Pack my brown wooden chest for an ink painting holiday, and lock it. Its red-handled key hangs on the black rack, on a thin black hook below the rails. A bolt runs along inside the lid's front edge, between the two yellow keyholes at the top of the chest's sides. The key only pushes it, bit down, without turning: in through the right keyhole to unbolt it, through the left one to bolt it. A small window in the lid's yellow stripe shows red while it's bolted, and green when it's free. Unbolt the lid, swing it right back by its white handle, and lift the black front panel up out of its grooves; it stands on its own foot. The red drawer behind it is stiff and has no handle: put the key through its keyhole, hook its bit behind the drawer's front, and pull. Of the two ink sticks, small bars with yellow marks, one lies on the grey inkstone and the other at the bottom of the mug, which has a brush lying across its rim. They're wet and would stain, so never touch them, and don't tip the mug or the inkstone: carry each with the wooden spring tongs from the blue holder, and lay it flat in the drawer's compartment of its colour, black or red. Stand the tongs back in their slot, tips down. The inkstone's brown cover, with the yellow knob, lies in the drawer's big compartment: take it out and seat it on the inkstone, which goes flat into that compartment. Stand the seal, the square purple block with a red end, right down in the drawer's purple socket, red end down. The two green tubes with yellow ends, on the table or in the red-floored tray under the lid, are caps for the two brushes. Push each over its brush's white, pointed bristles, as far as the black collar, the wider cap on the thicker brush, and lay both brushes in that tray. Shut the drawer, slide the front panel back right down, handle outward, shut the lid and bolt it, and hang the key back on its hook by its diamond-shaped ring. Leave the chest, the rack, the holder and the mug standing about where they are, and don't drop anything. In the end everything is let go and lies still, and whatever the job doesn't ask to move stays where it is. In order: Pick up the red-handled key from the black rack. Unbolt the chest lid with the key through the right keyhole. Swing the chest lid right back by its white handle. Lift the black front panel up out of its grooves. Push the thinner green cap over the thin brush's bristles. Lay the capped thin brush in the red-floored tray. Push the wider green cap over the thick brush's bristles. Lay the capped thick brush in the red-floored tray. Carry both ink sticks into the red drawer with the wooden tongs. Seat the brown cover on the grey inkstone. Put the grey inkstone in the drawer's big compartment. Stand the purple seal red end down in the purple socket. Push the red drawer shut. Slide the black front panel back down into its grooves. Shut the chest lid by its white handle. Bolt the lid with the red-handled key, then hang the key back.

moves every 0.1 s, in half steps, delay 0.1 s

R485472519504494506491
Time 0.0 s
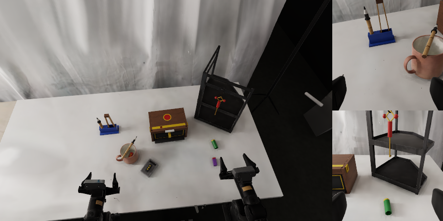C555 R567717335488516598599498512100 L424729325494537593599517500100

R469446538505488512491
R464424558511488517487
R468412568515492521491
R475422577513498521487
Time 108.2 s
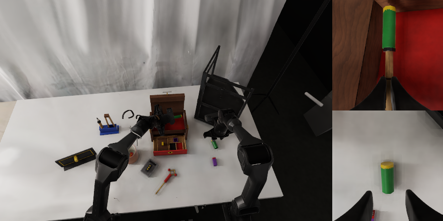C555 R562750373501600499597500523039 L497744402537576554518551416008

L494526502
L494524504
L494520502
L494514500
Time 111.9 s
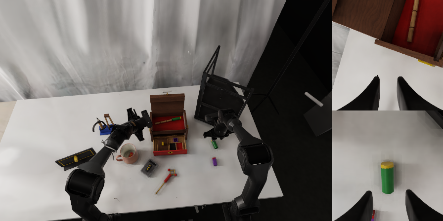C555 R562750373501600499597500523039 L462725389521571567537558427022

L436484502512482501500
L429486507514480499500
L415486511516476499500
L435488510514482501500
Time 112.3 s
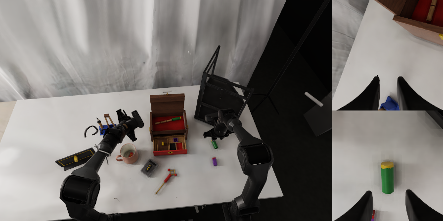C555 R562750373501600499597500523039 L450723389513567573545562436022

L435488510514484499500
L429490511516482499500
L417490515518480499500
L439490512516484499500
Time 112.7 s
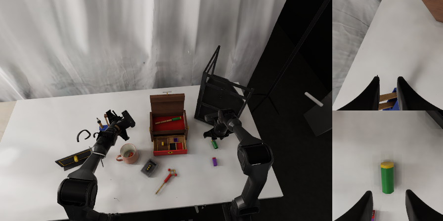C555 R562750373501600499597500523039 L438723391504561579551566446022

L437492510516486497500
L429494509518486495500
L415496511520484495500
L437498510514488495500
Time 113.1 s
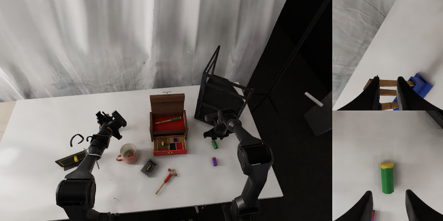C555 R562750373501600499597500523039 L426722393497553584557570458022

L442504504515492491500
L434516498515492485500
L422522493517492483500
L427530479516496473505
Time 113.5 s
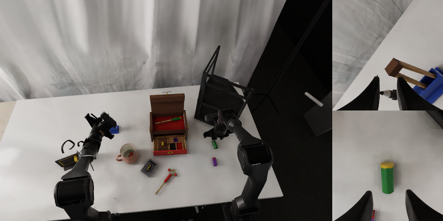C555 R562750373501600499597500523039 L414722393495546589563570468022

L434534468514500465505
L460528471508504470500
L480530467504508466500
L488530461503510460500
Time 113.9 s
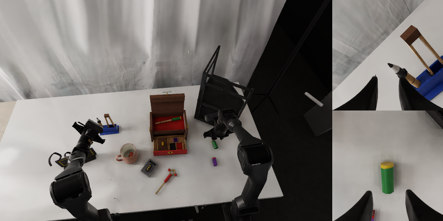C555 R562750373501600499597500523039 L404726388501540592574561473027

L495534458499510454500
L499536460497512452500
L502534468495512450500
L504532474493512449500
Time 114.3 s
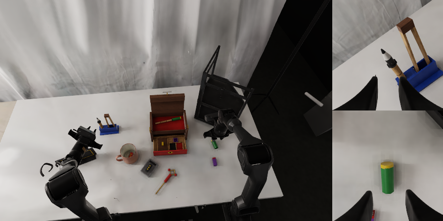C555 R562750373501600499597500523039 L402730382515537591586540469027

L498532496491512449506
L491530515489512453506
L491520519492508467500
L491516521494506476500
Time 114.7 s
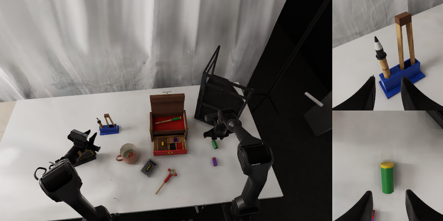C555 R562750373501600499597500523039 L401735382529537588592516463032

L491516519495504482500
L491516521497504484500
L491516517497504486500
L491512515497504488500
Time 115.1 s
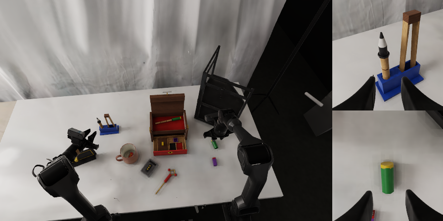C555 R562750373501600499597500523039 L400737385534536587592506461032

L491512515497504490500
L493512516497502490500
L493512516497502490500
L495508512499502492500
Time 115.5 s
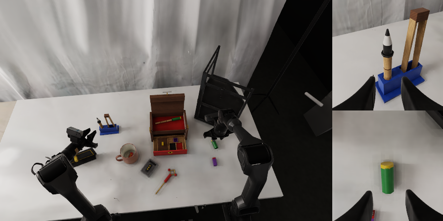C555 R562750373501600499597500523039 L399739387537536586592500460032

L498504506
hold
hold
L498502502
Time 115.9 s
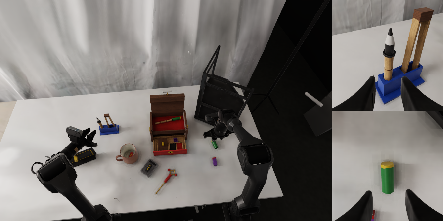C555 R562750373501600499597500523039 L399739387538535585592498460032

L498502504
hold
hold
hold
hold
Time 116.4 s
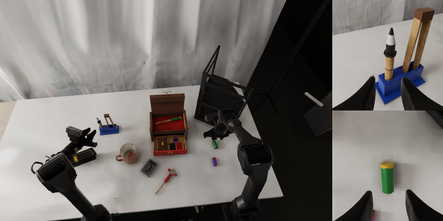C555 R562750373501600499597500523039 L398739388538535585591498460032

R498526500 L511510521
R498546502 L521516539502500502500
R498556502 L525520548
R496540502 L518516537
R496532504 L512514533
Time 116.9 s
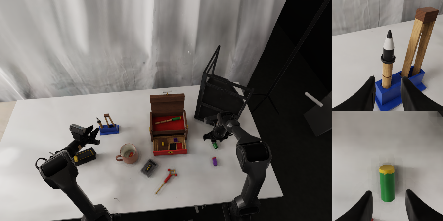C555 R562757373501600498597500523039 L403742393540534585591497458032

R496528504 L508512529
R494528504 L508512529
R494526504 L506512524
R494520504 L507510522
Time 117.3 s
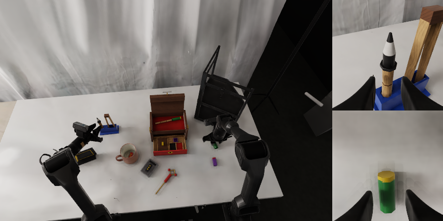C555 R562762373501600499597499523039 L404744397539534585591498459032

R494518502 L507510520
R494518502 L505508518
R494518502 L505508518
R492516501 L503508516
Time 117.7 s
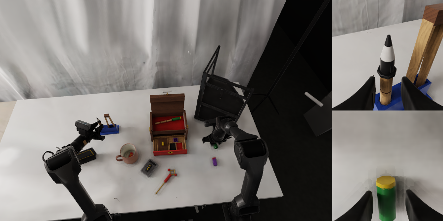C555 R563765373501600499597499523039 L405745400540534585591498459032

R492508501 L501506512
R492504501 L497504508
R492502499 L498504504
R492500499 L498504504
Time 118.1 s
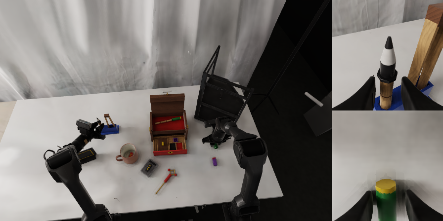C555 R563766373501600499597499523039 L406745401539534585591498459032

R494500500 L498504504
R494500502 L498504504
R494500502
R496500500
hold
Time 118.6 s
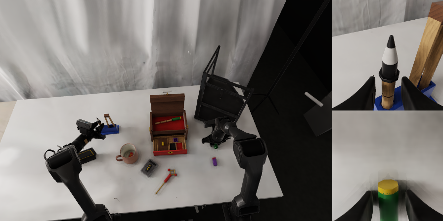C555 R562766373501600499597499523039 L406746401538535585591499460032

hold
hold
R500500500500500500460 L500500500502502500467
R500500500500500500460 L500500500500502500467
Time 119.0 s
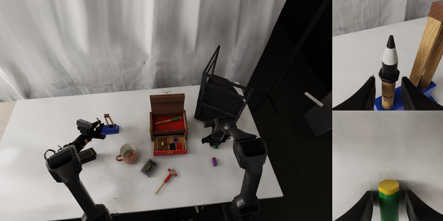C555 R562766373501600499597499523025 L405746401538535585591499460018

R500500500500500500475 L500500498500502500482
R500500500500500500481 L500498498500500500486
R500500500500500500481 L502498498500500500486
R500500500500500500481 L502498498500502500486
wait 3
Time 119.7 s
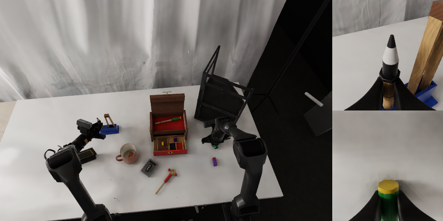C555 R562766373501600499597499523019 L405746401538535585591500459014

hold
L498482498
L498466498
L496452500
L496444502
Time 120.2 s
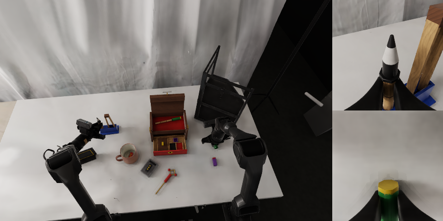C555 R562766373501600499597499523019 L406743401540536585591499458014

L496444502
L494446502
L494446502
L494444502
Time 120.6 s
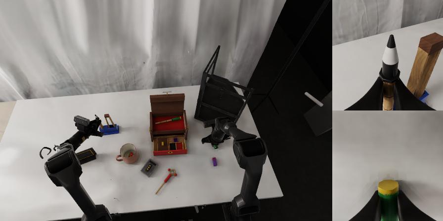C555 R562766373501600499597499523019 L406735401540535584590499457014

L482454475
L469466448
L468478440
R500478502 L487480429498498494490
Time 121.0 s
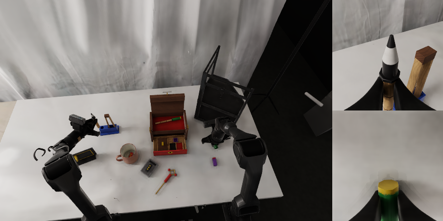C555 R562766373501600499597499523019 L401729395538536585591500459014

R500458502 L503476422499502492490
R500456502 L510476439499502492490
R486448503504498504490 L539478458497506488490
R472446502503494508490 L564480472495506484490
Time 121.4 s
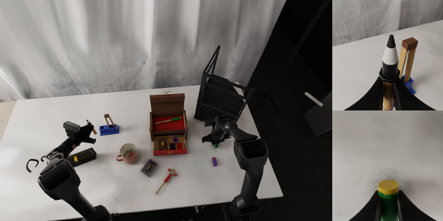C555 R562762373501600499597499524019 L402726385540535584591497458014

R458440503503492512490 L586480475495508480490
R466450504501492510490 L569484482497508484490
R452452499503490514490 L569482482497506482490
R438450496503486516490 L572482479495506482490
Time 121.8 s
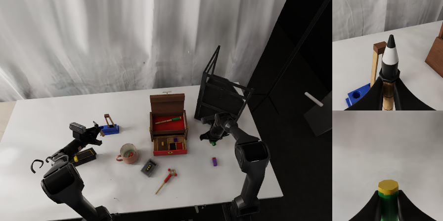C555 R556756373495600500596505526019 L413724382547535581588489454014

R424444495503484520490 L582480473493506478490
R442454498503486516490 L561484480495504484490
R440458496503486518490 L562484476495504482490
R432460494505484520490 L566484470493504482490
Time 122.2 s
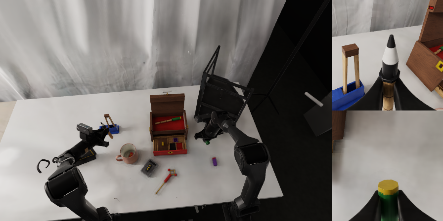C555 R546750373486599500594513533019 L424722378553533578585480451014

R418454491504480524490 L577482463491506477490
R438462494505484518490 L560486472495504484490
R436462492505484518490 L558488470493504482490
R431462489507484520490 L562488464493506482490
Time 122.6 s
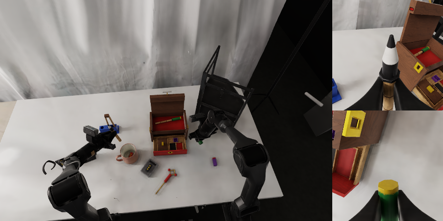C555 R535746371476597499589522540019 L435720373558532575581471449014

R419458489506480524490 L573488455489506477490
R436464492507484520490 L556490466493506484490
R437462490507484520490 L556492468491506481490
R431458488507484522490 L564494464491506479490
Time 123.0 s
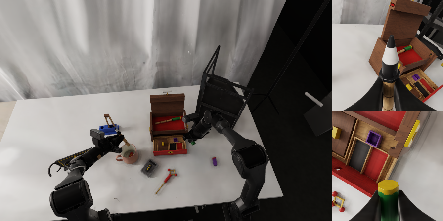C555 R525743369466594498583530547019 L444720366564531570576462447014

R421452485508482527490 L575496457487508477490
R439458490507486520490 L556496468491506481490
R439456488507486520490 L554500467491506481490
R433452484507484522490 L563502462487506481490
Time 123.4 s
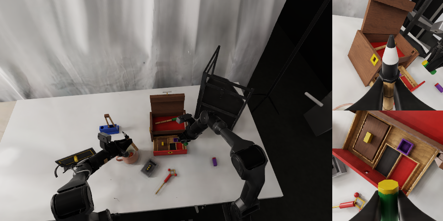C555 R514739367457590497576538553019 L454720361570529565570453446014

R423446479508482527490 L573506455485508477490
R441454484509484523490 L552504467489504483490
R441452482509484523490 L548510469487504485490
R435448480508484525490 L556512464485506485490
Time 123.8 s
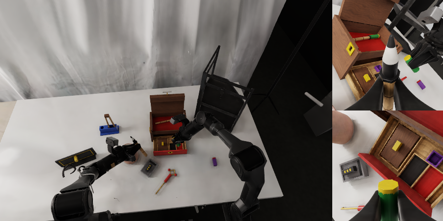C555 R505735364447585495567545559019 L465721354576527560562443447014

R427440475508482529490 L567518454479508483490
R443450480509486523490 L546516467483504487490
R445448478509486523490 L541520463483502489490
R440446474508484525490 L545526455481504489490
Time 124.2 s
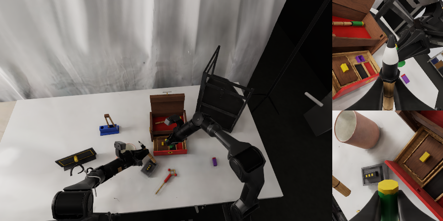C555 R495730360438578492557551564019 L474723348581525553554434449014

R432438470508482529490 L554532445475506488490
R447448477509486523490 L537526460480502493490
R450452475509488523490 L531530458478502495490
R448454473508486525490 L531536450478502497490
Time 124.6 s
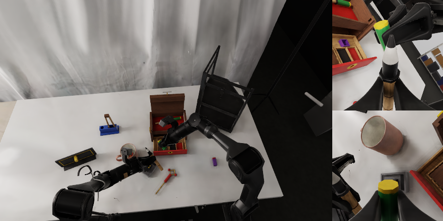C555 R486725355431571488546556569019 L482726340584526547549426453014

R448454471508486525490 L534538446476504496490
R456460473507488522490 L527534454478504499490
R460468475507490520490 L514524473486500499490
R463476478507492520490 L503518488490498501490
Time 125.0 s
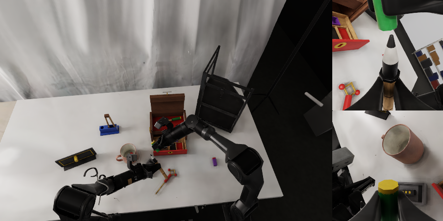C555 R479720351424564485535559573019 L487730332587528541545421458014

R467480480507492518490 L498514496494496502490
R473482484505494516490 L496512498
R477484486505494512490 L496512498
R481488489503494510490 L496512498
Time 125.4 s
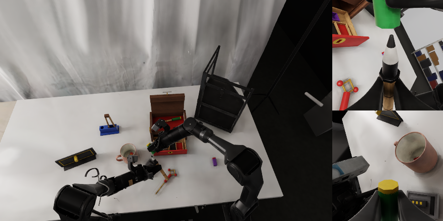C555 R475719349420558485529560575019 L487731332586528542545420460014

R483490489503494510490 L498510498
R483492489503496510490 L498506498
R483494489503496510490
R486494493501496508490
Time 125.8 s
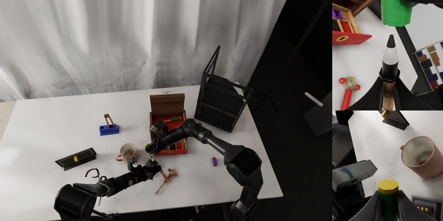C555 R472718347418555484525560576019 L487732332586530542546420462014

R492494497
R494494498
R496494498
R496494498
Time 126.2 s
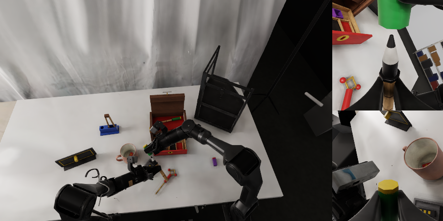C555 R472718347417554484524560576019 L487732331586530542547420461014

R496494498
R496494498
R498494498
R498496498
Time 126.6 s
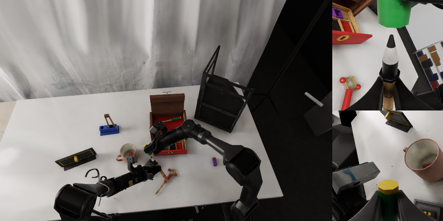C555 R471718347417553483523560576019 L487732331586530542547420461014

R498496498
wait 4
L498496504500502500490
L495492508
L495490508500504502490
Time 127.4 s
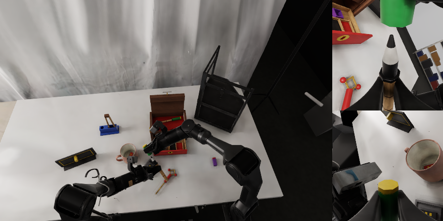C555 R471717346417553483523560577019 L486732331586531542547420462014

L497484512
L497480516
L497482514
L495480514
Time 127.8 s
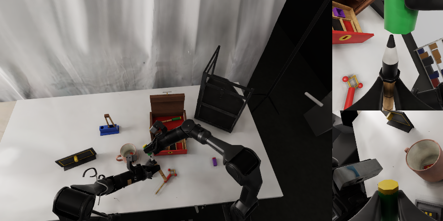C555 R471717346417553483523560577019 L486732332586532540547421462014

L495480514
L497480514
L495480514
L493480516
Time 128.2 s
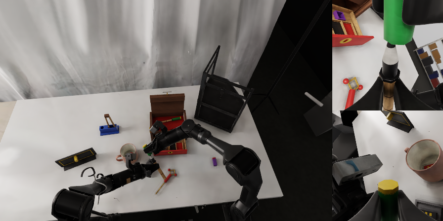C555 R471717346417553483523560577019 L485730334586532540547420462014

L495480514
L495480514
L493480516
L495482516
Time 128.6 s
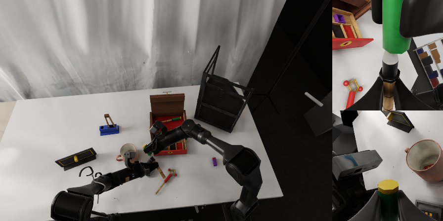C555 R471717346417553483522560577019 L484729335586532539547421461014

L493480516
L491478519
L493480518
L493480518
